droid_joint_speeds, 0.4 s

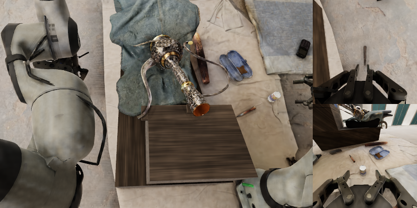R joints 63 -67 -114 -123 -15 112 -115, 370 -668 87, 16 85 -50, 98 -18 0, 88. L joints 77 -64 -98 -124 -66 99 -153, 404 234 82, -24 6 -97, 22 98 0, 30. Camera -1 -2 885, 37 -10 -92, -4 -100 9

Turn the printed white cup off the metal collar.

[0.08, -0.02, -0.11, -0.12, -0.03, 0.21, -0.02, 0.48, -0.06, -0.01, -0.15, -0.17, -0.12, 0.18, 0.06, 0.66]
